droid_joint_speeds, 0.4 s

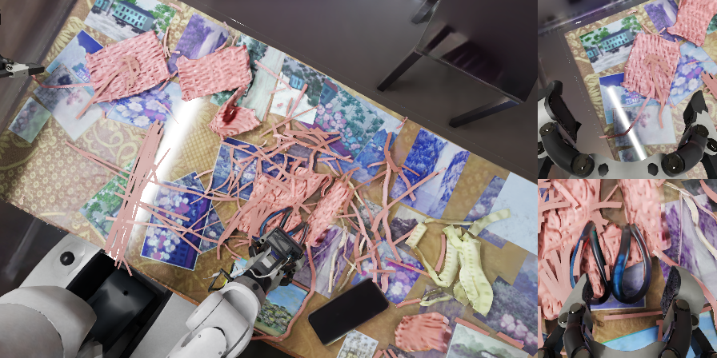R joints -95 -84 93 -111 -87 6 52, 429 -301 41, 70 -11 -71, -12 -99 4, 81. L joints 83 -85 -116 -117 62 -33 -69, 458 338 191, 78 -22 -59, -26 -97 2, 121. Camera 493 -207 879, 4 3 -100, 59 -81 0

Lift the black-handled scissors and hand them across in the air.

[0.00, 0.00, 0.00, 0.05, 0.00, 0.00, -0.05, 0.33, 0.00, 0.00, 0.00, 0.00, 0.00, 0.00, 0.00, 0.00]
